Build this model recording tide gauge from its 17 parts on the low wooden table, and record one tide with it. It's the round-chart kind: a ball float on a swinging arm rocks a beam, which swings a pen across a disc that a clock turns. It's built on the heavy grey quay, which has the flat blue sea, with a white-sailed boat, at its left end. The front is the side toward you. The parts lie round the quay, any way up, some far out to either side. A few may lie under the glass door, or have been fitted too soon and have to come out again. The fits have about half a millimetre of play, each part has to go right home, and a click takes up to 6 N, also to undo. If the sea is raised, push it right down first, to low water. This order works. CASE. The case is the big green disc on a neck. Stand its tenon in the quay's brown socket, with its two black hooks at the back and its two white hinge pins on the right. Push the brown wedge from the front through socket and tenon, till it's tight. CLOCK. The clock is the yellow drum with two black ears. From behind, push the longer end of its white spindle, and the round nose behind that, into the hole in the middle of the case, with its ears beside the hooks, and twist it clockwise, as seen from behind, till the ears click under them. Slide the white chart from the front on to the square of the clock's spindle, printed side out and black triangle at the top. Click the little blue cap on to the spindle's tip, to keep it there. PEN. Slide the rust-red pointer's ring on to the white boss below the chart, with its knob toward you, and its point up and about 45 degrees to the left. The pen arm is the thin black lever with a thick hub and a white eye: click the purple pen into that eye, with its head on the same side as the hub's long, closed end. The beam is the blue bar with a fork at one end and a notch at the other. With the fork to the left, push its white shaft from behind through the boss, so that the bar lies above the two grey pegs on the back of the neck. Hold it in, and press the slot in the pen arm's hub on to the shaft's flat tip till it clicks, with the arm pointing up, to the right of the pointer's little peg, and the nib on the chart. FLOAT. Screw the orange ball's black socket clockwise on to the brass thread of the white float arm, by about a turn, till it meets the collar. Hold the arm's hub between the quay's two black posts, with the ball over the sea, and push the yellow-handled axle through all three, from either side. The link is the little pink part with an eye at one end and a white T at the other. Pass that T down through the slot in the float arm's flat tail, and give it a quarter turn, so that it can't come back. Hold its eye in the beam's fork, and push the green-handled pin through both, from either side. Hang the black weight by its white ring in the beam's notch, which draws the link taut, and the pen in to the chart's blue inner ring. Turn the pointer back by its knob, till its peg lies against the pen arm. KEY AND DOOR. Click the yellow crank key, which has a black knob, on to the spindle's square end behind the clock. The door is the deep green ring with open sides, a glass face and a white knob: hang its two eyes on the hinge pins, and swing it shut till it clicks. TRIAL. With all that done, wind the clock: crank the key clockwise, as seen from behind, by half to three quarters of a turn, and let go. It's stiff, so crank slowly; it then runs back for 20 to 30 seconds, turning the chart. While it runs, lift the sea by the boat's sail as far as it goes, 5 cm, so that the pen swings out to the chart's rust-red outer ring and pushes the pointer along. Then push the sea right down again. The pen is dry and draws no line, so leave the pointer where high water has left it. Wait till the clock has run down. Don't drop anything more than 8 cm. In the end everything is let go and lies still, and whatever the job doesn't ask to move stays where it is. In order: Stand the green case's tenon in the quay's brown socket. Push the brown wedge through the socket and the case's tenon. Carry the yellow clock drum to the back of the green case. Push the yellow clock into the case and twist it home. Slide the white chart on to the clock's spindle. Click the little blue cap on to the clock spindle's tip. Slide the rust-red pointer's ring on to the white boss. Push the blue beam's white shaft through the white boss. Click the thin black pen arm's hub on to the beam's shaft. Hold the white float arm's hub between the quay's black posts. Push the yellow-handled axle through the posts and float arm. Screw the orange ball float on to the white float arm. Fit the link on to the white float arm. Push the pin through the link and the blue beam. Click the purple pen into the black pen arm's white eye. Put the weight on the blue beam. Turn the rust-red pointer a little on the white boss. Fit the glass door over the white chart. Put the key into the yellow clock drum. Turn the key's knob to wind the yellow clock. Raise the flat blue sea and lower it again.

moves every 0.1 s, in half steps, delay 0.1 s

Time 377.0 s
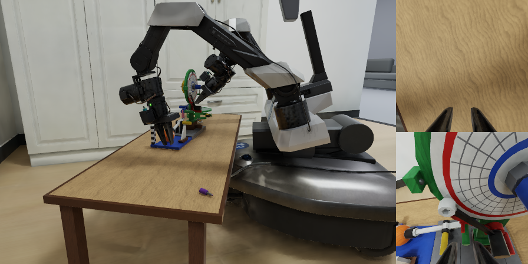C514 R498536524432570521532504595020 L477557442525597495416524549022

L517504457477466493500
L517504457476466495500
L517504457478468496500
L516502459477468497500
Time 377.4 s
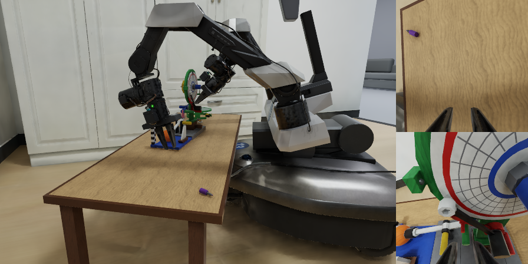C514 R498536524432570521532504595020 L480557433529595486408532523022

L519502458475468497500
L521502459475468497500
L521504459475468497500
L521504459475468499500
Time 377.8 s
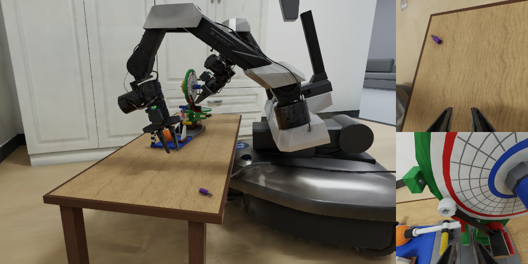C514 R498536524432570521532504595020 L483557425534591477406534496022

L520504461475470499500
L520502461473470498500
L520502461472470500500
L520504461474470500500
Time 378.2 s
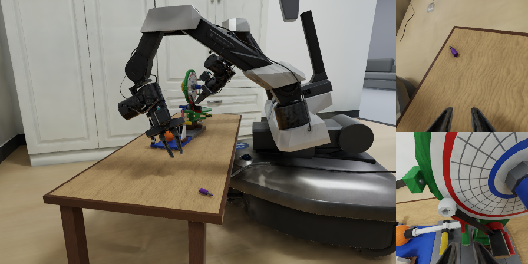C514 R498536524432570521532504595020 L486557417540586469410531469022

L520504461473470502500
L522506461471472502500
L524508462471472502500
L523512464471472502500
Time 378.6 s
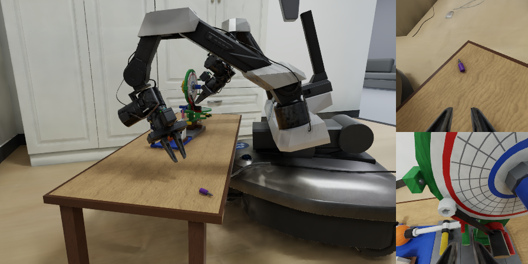C514 R498536524432570521532504595020 L489558409545581461418519446022

L522512466474474500500
L515510478483484500500
L510514485489490500500
L507518488490492503500
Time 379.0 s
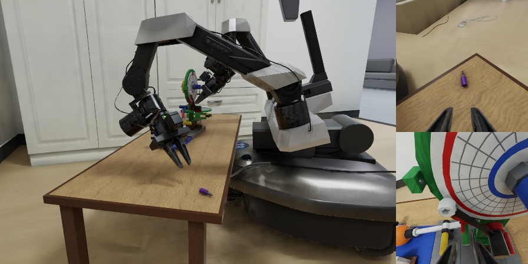C514 R498536524432570521532504595020 L493559404550575456427509433022

L506520490490492503500
L506518491491492501500
L504516491493492501500
L504516491493494501500
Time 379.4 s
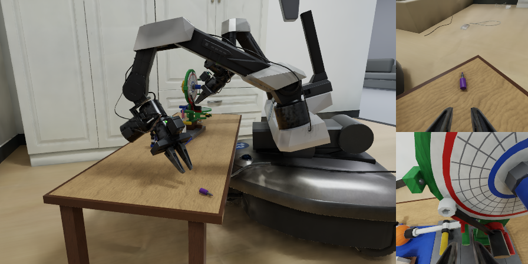C514 R498536524432570521532504595020 L494562402551572454430504428022

L504514491492494503500
L502512494495494502500
L501508496
L501504498
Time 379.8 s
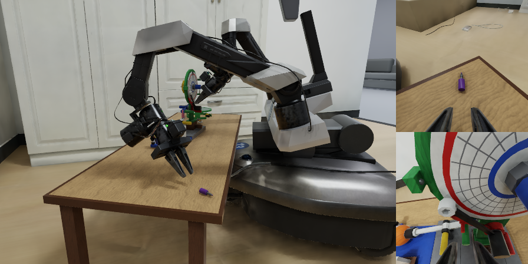C514 R498536524432570521532504595020 L494564400552571453433500426022

hold
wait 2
L519510486
L535514473
L543512468
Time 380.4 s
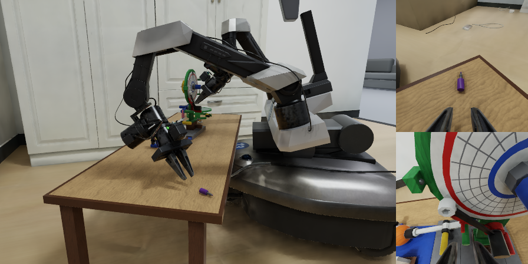C514 R498536524432570521532504595020 L496566399552572453433500425022

L523506479
L515506484
L515508484
L519508484
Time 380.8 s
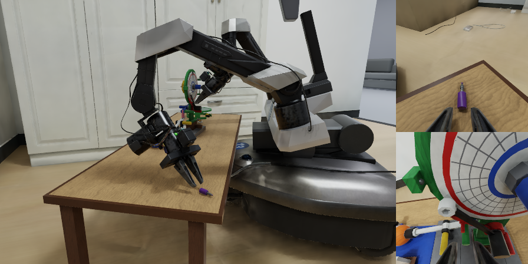C514 R498536524432570521532504595020 L501568394552571453434500425022

L516508487
L513508490
L510508491
L509508493
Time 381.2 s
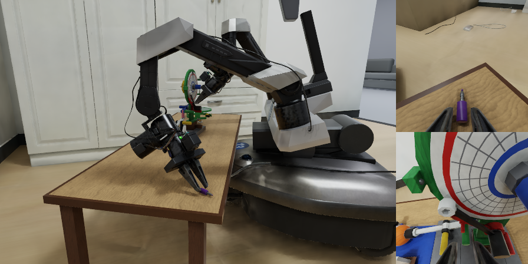C514 R498536524432570521532504595020 L503570392552571453434499425022

L511510494
L511508494
L506504496499502497477
L503502499499502497477
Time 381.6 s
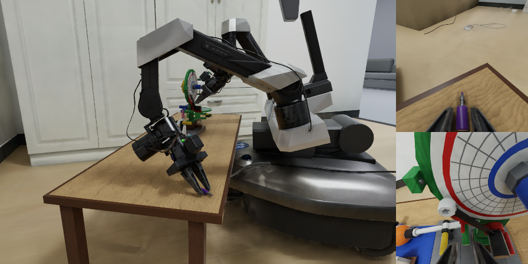C514 R498536524432570521532504595020 L505571391552571453434499425017

L502502501501502498489
L502502501501500498489
L502502501501500498489
hold
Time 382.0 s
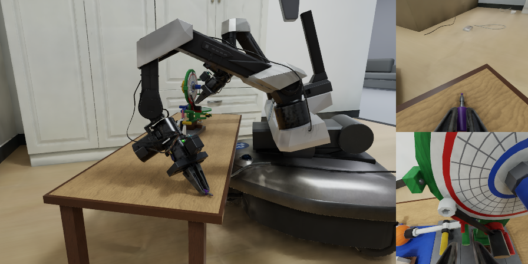C514 R498536524432570521532504595020 L505571391552571453433499425011

hold
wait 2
R511492515486490499500 L501478509500506500490
R522482530470482499500 L501456520501510498490
R528466548466482499500 L493452538500522500490
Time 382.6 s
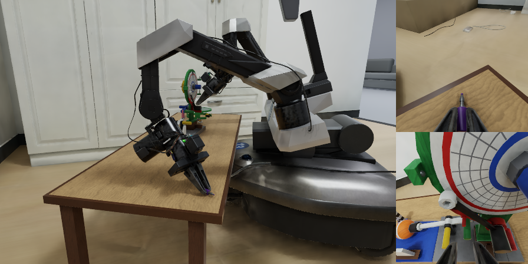C514 R500537524432572512526509596020 L506570391553570452432501426011

R523454550463484500500 L484458550500532504490
R521454549462484502500 L489468565501540503490
R521458549462484502500 L488470568499542504490
R519464549465484501500 L489472571499542502490
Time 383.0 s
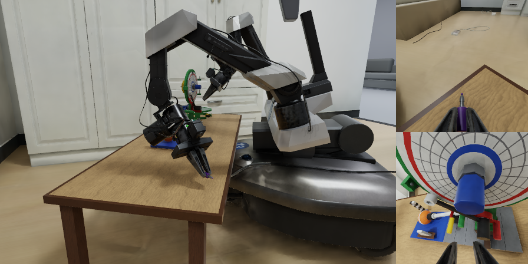C514 R507532530434573482511533594020 L506563400543569442419501442011

R516466547465486501500 L491474572499542502490
R510470545465486501500 L493472572500542500490
R508474544468486500500 L496472574500544500490
R504482543468488500500 L497472572500544500490
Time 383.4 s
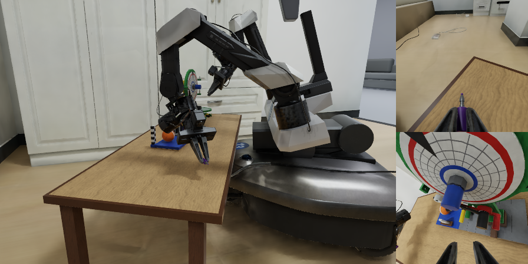C514 R512527535441566454498556583020 L505559413526568431406502467011

R501486541468488500500 L497472572500542500490
R498494538468486498500 L494472573502542501490
R497500535471488497500 L492474574502542501490
R489506532471488497500 L493474577502542501490
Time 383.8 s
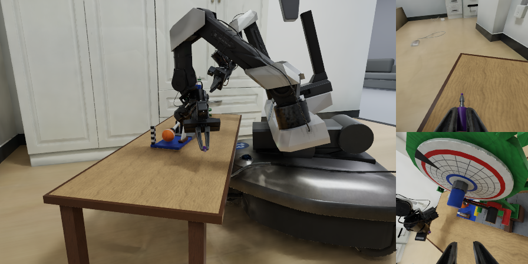C514 R514523538451552430487575565020 L505554426507567426400503494011

R490510526470486494500 L493476577502542501490
R487514523470486494500 L496474576501544498490
R484516519469486496500 L496474574501544498490
R483520515470484494500 L498476575501544498490
